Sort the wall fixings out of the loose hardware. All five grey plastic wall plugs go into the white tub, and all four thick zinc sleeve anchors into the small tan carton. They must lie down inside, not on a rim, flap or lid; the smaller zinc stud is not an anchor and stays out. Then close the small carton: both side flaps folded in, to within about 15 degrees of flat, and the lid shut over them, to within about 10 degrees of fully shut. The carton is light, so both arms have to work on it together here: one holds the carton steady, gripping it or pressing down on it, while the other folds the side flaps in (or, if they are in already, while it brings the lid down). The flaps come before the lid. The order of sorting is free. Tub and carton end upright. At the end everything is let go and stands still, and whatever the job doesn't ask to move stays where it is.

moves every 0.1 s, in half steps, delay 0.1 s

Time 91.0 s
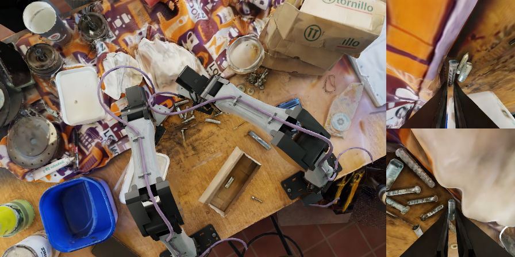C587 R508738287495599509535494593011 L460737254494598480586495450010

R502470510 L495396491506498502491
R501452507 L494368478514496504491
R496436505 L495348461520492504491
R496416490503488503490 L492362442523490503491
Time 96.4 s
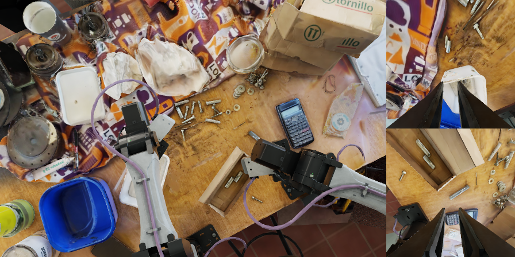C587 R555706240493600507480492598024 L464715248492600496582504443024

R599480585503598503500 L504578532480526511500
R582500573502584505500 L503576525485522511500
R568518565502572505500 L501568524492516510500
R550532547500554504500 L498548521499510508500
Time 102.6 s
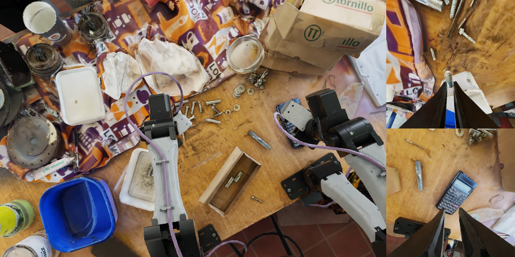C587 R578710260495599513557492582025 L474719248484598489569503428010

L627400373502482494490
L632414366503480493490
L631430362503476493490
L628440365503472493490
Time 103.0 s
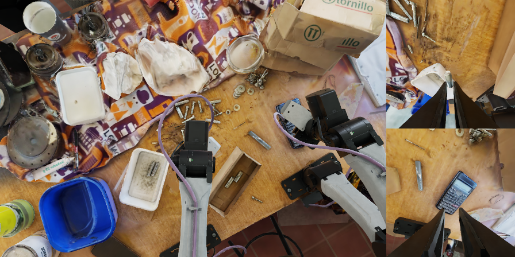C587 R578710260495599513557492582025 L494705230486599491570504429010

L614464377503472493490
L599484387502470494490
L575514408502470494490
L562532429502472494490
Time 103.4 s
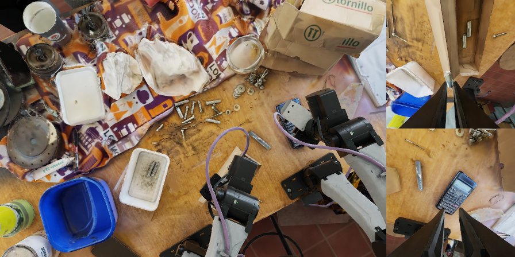C587 R578710260495599513557492582025 L514702211488599492573503432010

L549562451505476493490
L544582473509480493490
L534596492510484491490
L528598510513488490490
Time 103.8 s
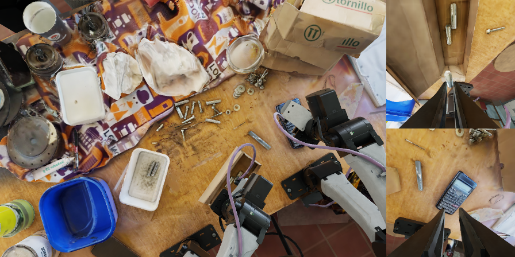C587 R578710260495599513557492582025 L519715200487598488578503437010

L526582522513490490490
L525564523513494490490
L526538526514494488490
L523522523511496489490
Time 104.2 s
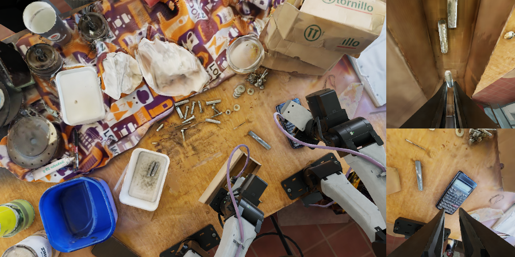C587 R578710260495599513557492582025 L520730199488599489580503440010

L518508518508498492490
L514500512507498494490
L510494508504498495490
L507492505
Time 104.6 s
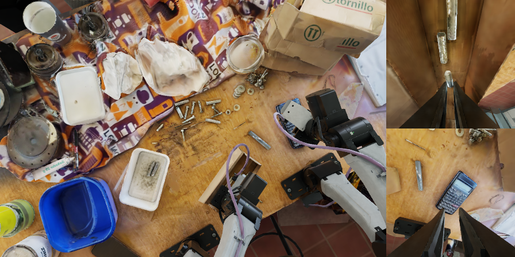C587 R578710260495599513557492582025 L522732201490599492580503440010

L507492505
L507492503
L507492503
L507492505
L505492504
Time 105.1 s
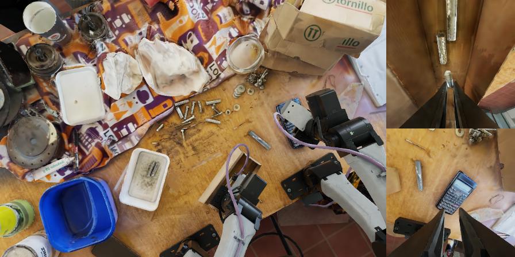C587 R578710260495599513557492582025 L522733201491599492581503441010

L505492504
L505492504
L503494503
L501496503
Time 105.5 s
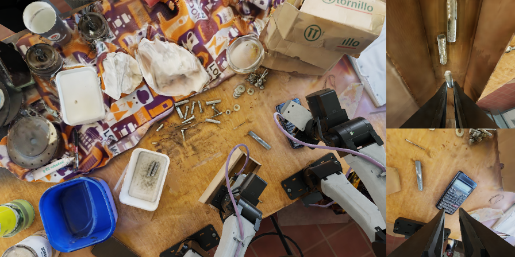C587 R578710260496599513557492582025 L522732201492599493581502442010

hold
hold
hold
hold
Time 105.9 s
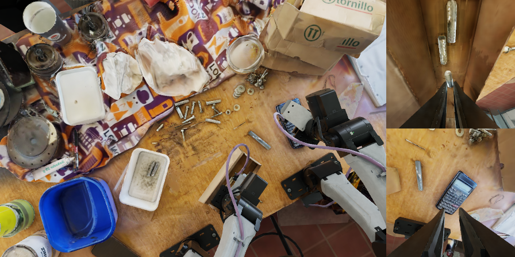C587 R578710260496599513557492582025 L522732201492599493581502442010

hold
L500500500500500500514
L500498500500500500507
L500496500500500500505
L500494500
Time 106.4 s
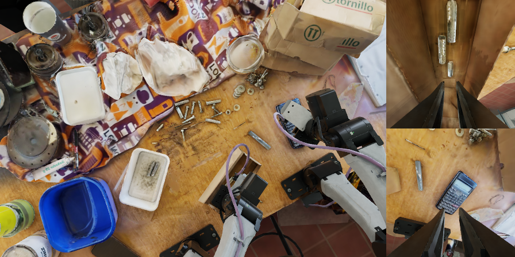C587 R578710260496599513557492582025 L522731201492599493581502442018

L500478500
L498462499
L498430499
L496408498
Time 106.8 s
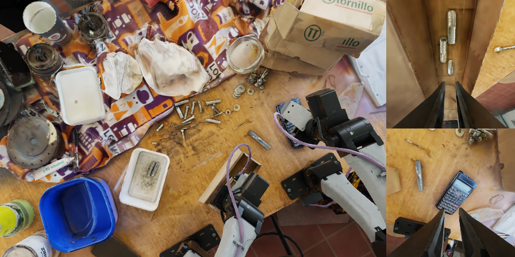C587 R578710260496599512557492582025 L523727203493600494581502442017

L491396505497506503500
L486396514492510503500
L480414533490516502500
L478428552489522500500
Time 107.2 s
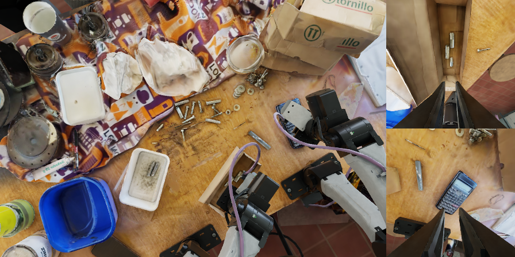C587 R578710260496599512557492582025 L525709208496600498580502440017

L481454581488534497500
L487472605490542494500
L489494634494552489506
L492508653495560485506
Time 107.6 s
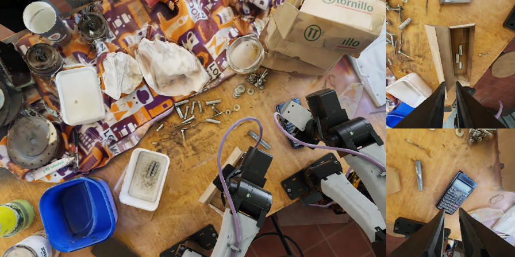C587 R578710260496599512557492582025 L523699224499600498573499431018

L497532663499564482505
L500550665501566481500
L502574657504564480500
L504590656507562479500
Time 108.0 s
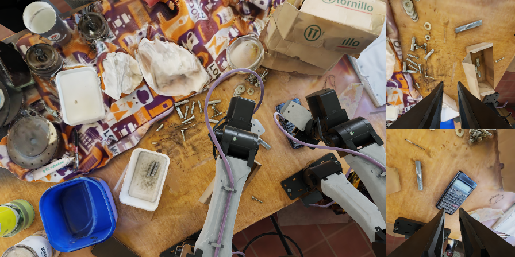C587 R578710260496599512557492582025 L521702251506600497553494415023

L504602645507556479500
L504608636508552482500
L506602611507544483500
L505594591506538485500
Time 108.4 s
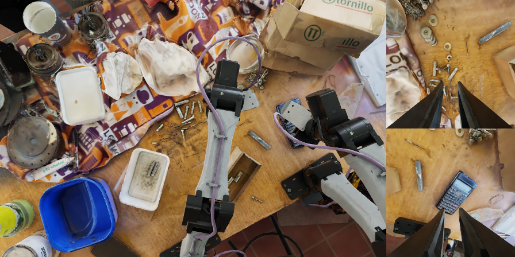C587 R578710260496599512557492582025 L521716274514599498530494405023

L504580558504526486500
L503572534502518490500
L499560513499512493500
L501552509498508495500
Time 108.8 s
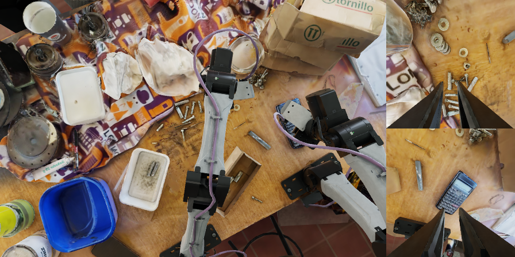C587 R578710260496599512557492582025 L522725284518598500517497402023

L501548503496504494500
L498546499495502496500
L498542499495500496500
L497540497493500497500
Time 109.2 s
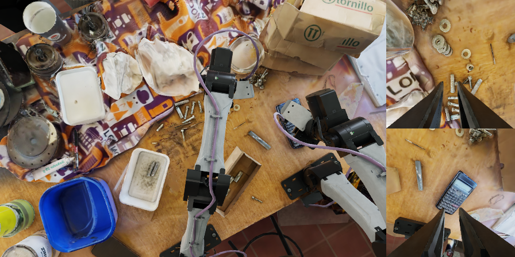C587 R578710260496599512557492582025 L522727285518598501515498401023

L497538497493500497500
L497538497493500497500
L497532497
L498520499
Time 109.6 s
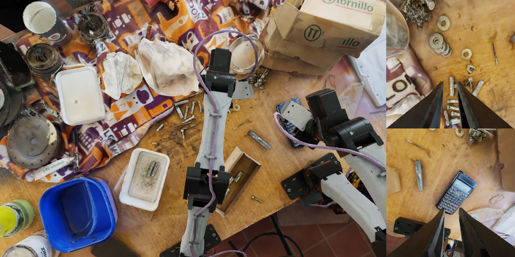C587 R578710260496599512557492582025 L522730285519598499515496401023

L500508500
hold
hold
hold
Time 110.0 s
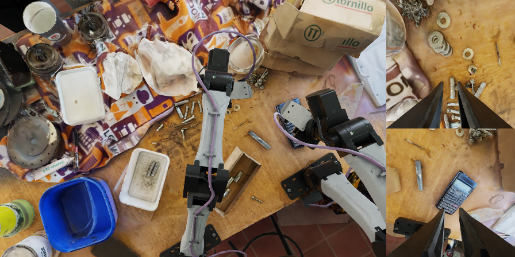C587 R578710260496599512557492582025 L522731285520598498515495401023

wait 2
L498510495
L497518492
L494522493
L495514502
L494502510509500499500
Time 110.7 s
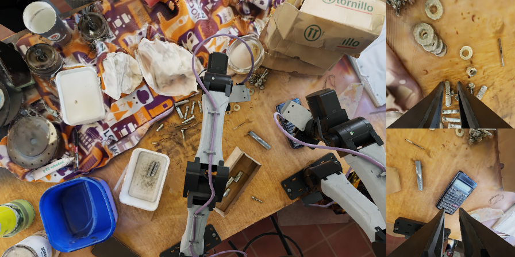C587 R578710260496599512557492582025 L521737282519598495515492401023

L494500510509500499500
L494500510507500499500
L494504510506500500500
L492504508
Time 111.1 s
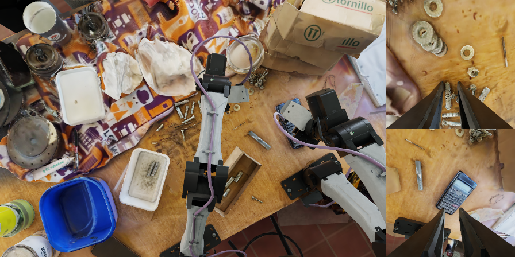C587 R578710260496599512557492582025 L521737282521598496514493401023

L493504506
L493504506
L493504506
L492504508
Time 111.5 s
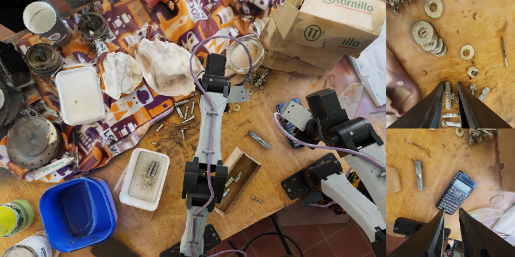C587 R578710260496599512557492582025 L521737282522598496514493401023

L492504508
L492504508
L492504508
L492498510
L491492511
L492490514
L492490514505500504500
L493492512505500504500
L492496510
L492498508
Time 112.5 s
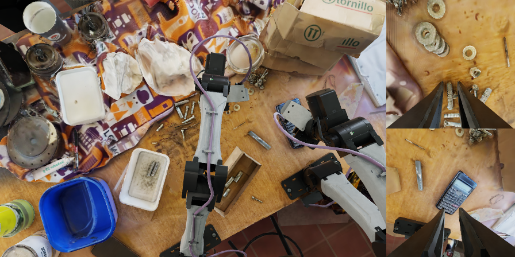C587 R578710260496599512557492582025 L521737283522598497514494401023

L492502508
L492502508
L492502508
L492502508
L492502508
L492502508
L492502508
L493502506
L493502506
L494502504501498503495
L494502504501498503495
L494502504501498503489
L496502500499500502491
L497502497497498501495
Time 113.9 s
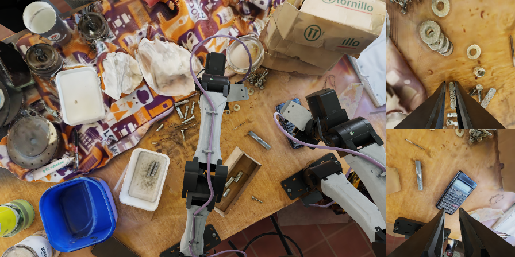C587 R578710260496599512557492582025 L520738285520598499514496401014

L499502493
L499500493
L499500493
L498500495497500501489
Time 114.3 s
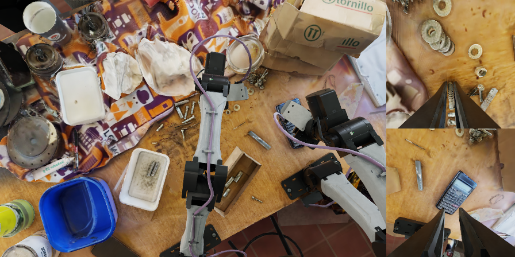C587 R578710260496599512557492582025 L520738285520598500514497401011

L498500495497500501489
L500500494498500499492
L502500496498500499492
L502500496498500499492
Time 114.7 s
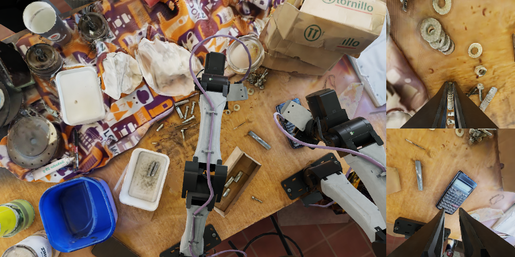C587 R578710260496599512557492582025 L520738285520598499514496401009

L502482496
L502462496
L498436495500498500492
L493414495503496499492
L474404478504486502492
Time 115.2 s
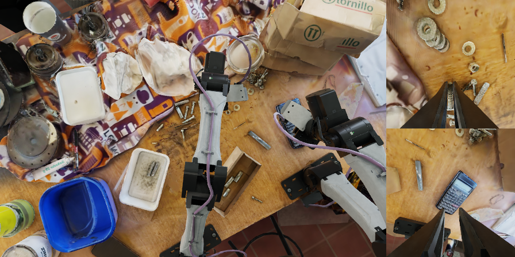C587 R578710260496599512557492582025 L519735283519598495515492401009

L459396463504480502492
L433388437507468505492
L414388425508458508492
L396406407509448510492
